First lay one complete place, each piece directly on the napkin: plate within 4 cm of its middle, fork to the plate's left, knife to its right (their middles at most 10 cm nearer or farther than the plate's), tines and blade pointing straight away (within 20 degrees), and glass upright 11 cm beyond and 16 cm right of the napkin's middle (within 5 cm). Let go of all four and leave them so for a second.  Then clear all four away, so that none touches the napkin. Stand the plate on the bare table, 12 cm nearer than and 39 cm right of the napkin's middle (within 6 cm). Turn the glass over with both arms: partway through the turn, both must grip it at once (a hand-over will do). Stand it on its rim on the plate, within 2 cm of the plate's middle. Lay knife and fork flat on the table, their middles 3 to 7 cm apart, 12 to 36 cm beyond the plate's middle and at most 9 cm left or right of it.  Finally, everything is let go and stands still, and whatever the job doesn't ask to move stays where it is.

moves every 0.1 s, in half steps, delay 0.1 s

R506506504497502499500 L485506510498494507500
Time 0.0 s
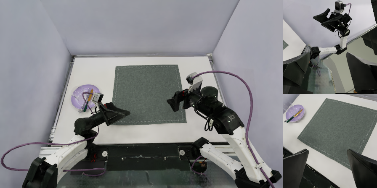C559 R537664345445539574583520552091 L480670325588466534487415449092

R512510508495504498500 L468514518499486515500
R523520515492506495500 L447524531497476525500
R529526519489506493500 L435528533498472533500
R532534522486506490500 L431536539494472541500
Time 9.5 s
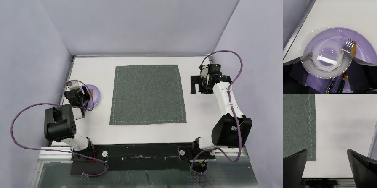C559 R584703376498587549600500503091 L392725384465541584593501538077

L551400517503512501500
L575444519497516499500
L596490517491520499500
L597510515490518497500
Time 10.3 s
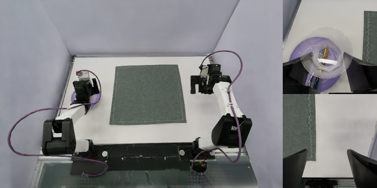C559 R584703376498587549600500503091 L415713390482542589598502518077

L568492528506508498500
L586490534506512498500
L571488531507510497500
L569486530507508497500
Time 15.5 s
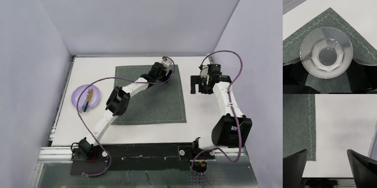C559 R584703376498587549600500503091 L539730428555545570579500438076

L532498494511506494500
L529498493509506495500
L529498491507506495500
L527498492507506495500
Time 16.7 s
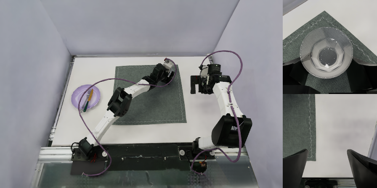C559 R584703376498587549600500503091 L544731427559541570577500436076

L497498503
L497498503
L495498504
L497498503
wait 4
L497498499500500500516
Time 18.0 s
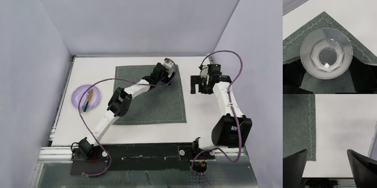C559 R584703376498587549600500503091 L544730427559540570577500436091

hold
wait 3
L484484480
L469462464
L452434446
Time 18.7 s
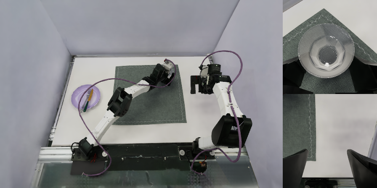C559 R584703376498587549600500503091 L541736424557545568577500436091

L447384445508500493500
L447364456513496489500
L444374464513494489500
L440410471508492493500
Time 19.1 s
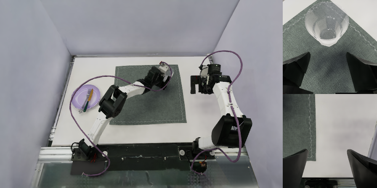C559 R584703376498587549600500503091 L532723414558544569577500436091

L425452473499488498500
L412476477494484502500
L402480479492482501500
L425474488496484500500
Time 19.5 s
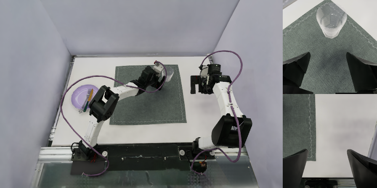C559 R584703376498587549600500503091 L521720407555547569578500438091

L425468488497484497500
L422472487496482500500
L408482477492480501500
L422482485494482500500
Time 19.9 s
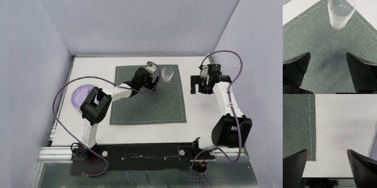C559 R584703376498587549600500503091 L511717404551549571581499442091

L419482484492480501500
L415488479491480504500
L401498471487480505500
L414500477487480505500
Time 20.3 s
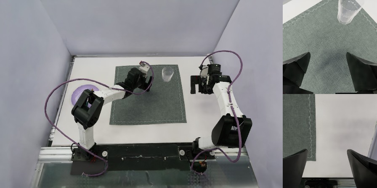C559 R584703376498587549600500503091 L500714400547550573584498446091

L412498477487480505500
L413500473485480506500
L401508465483480506500
L414508470485482506500
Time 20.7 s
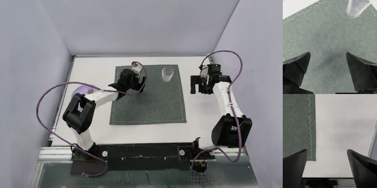C559 R584703376498587549600500503091 L488712397542553574588497453091

L416506470485482506500
L415510468483484506500
L403514459481482507500
L417514467483484506500
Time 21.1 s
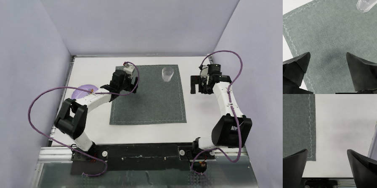C559 R584703376498587549600500503091 L476711394535556575591497459091

L420512464483486506500
L421516461483486506500
L408522454479486506500
L421520459481488507500
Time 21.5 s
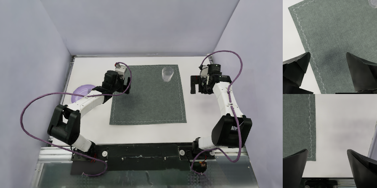C559 R584703376498587549600500503091 L464711390528559575594497467091

L423518461481490507500
L424522458481490507500
L411526450479490508500
L424524456481490507500
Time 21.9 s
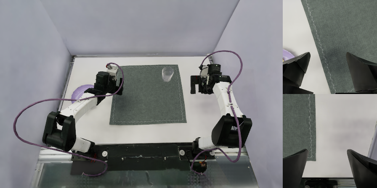C559 R584703376498587549600500503091 L452711386522562575596497474091

L426522457481492507500
L427524455481494507500
L414530449478492508500
L429528454479492508500
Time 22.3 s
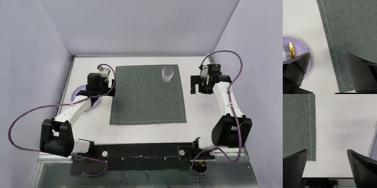C559 R584703376498587549600500503091 L440711382516565574598497480091

L431526453481494505500
L430530451481494505500
L416534446478492504500
L435528452480494503500
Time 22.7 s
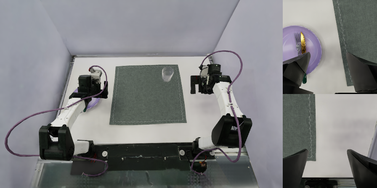C559 R584703376498587549600500503091 L428712378510569572599499487091

L437528453480496503500
L442530454480496503500
L437532453480496503500
L444530455479496501500
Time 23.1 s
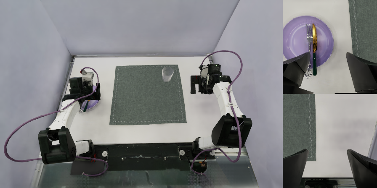C559 R584703376498587549600500503091 L417714374505571570600500493091

L464526460481500501500
L473524463483500500500
L479522467485500499500
L481520471487500499500
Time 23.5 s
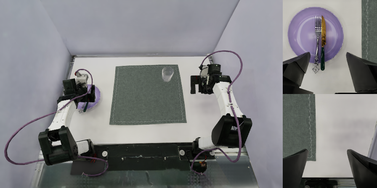C559 R584703376498587549600500503091 L411715371502574567600502495091

L483520472487500499500
L486520473487500499500
L488520473486500497500
L488520473486500497500
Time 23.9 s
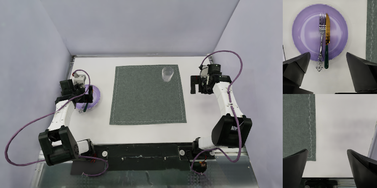C559 R584703376498587549600500503091 L407715370500574567600502497091

L488520473486500497500
L495518476488502496500
L500518478488502496500
L504516481488502496500
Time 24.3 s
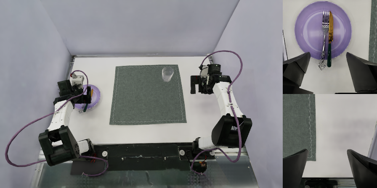C559 R584703376498587549600500503091 L405716369500575566600503498091

L504516481488502496500
L504518481488502496500
L504516483490502495500
L505514485490500495500
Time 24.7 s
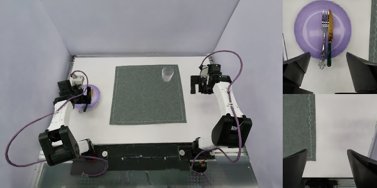C559 R584703376498587549600500503091 L406716368500576565600502497091

L503512490492500497500
L502508493
L499504498
hold
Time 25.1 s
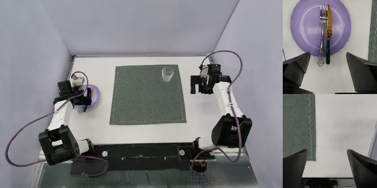C559 R584703376498587549600500503091 L406718366502579562600501497091

L500498504
L500496504
L500496504
L500496504
L500496504
L500496504
L500496504
L500496504
L500496504
L500496504
L500496504
L500496504
L498496505
L498496505
L499518509503500501494
L500540513503502501494
L500558513503502501488
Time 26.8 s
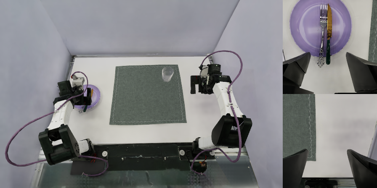C559 R584703376498587549600500503091 L405718368501577563600501497086

L504572505497502499488
L505566502497504499488
L505542502500504500488
L505534502500504500488
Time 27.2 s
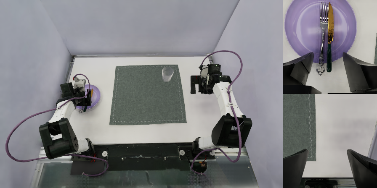C559 R584703376498587549600500503091 L405727369501578562600501497071

L508532499500504500488
L509538496498504501488
L512542491496504500488
L511540489496504500488
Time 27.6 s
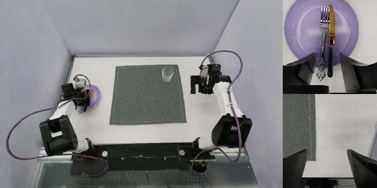C559 R584703376498587549600500503091 L405729371501577564600501496053

L507536491497502499488
L509538490496502500488
L509534490496502500488
L508528488496502500488
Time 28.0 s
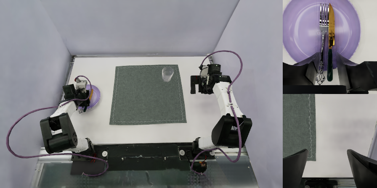C559 R584703376498587549600500503091 L405732372501577564600501496037

L508524486496502500488
L509520484496502500488
L508522482495502498492
L510522481493502498500
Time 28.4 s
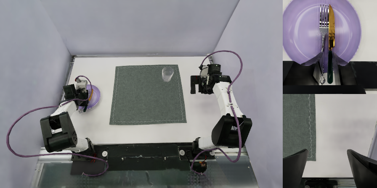C559 R584703376498587549600500503091 L405732372501576565600502496021

L509520484493502498500
L505510492
L504506494
L502504495
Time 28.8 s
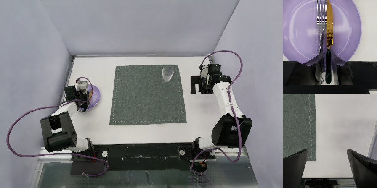C559 R584703376498587549600500503091 L406734371502577563600501495021

L502504495
L500502496
hold
hold
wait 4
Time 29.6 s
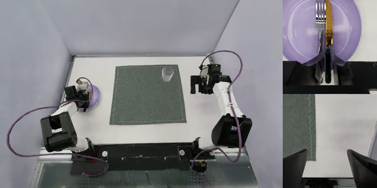C559 R584703376498587549600500503091 L406735370502578562600501495021

hold
hold
hold
hold
L499498503502500499480
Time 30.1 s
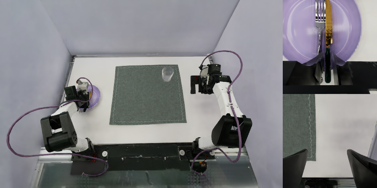C559 R584703376498587549600500503091 L406735370503578562600501495021

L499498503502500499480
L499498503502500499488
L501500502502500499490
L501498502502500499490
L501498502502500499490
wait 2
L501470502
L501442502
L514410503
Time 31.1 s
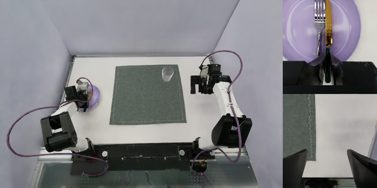C559 R584703376498587549600500503091 L407734369504579561600500494011

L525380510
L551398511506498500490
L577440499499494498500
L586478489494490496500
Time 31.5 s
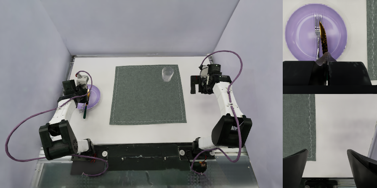C559 R584703376498587549600500503091 L414719373506575566599501489000

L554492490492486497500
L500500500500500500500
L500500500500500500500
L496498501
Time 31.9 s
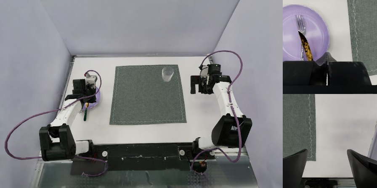C559 R584703376498587549600500503091 L421719372509577564599498488000

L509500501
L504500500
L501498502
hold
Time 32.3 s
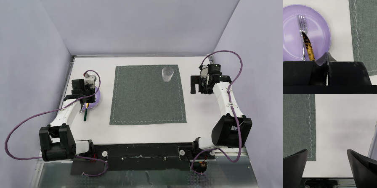C559 R584703376498587549600500503091 L422719372510577563599498487000

L487494483503498503540
L477490466507496502540
L463486448511494502533
L456480440514494503500
L454486436514496503500
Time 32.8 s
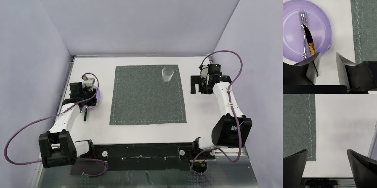C559 R584703376498587549600500503091 L418718366507573568599499490040

L458498435511498502500
L473506450
L479510457503502501500
L486510463503504501500
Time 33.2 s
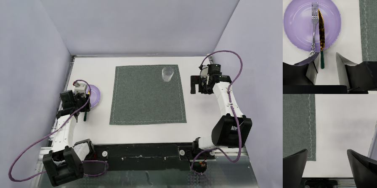C559 R584703376498587549600500503091 L413717358505569572600501493040

L482514458502502499500
L485510465
L489508472502502499500
L493512477
